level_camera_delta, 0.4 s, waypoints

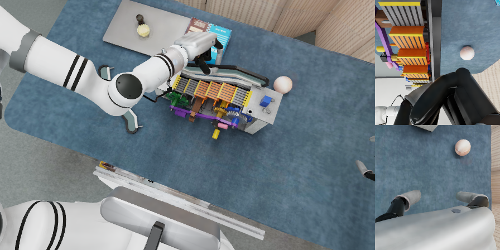R 449 532 66, -23 81 55, 30 -47 83, 55, tips 2 90 132, -7 137 148, -14 81 85, -30 80 74, -46 82 66. L 87 540 304, 70 64 -32, 41 1 91, 8, tips 6 100 114, 27 110 140, 22 86 74, 40 82 70, 57 84 62. Camera 751, 1 97 25, 100 -1 0

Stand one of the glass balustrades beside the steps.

R500500500500500500506t500500500i500499500l500500500 L500501500500500500514t501499502i500504502l500500500
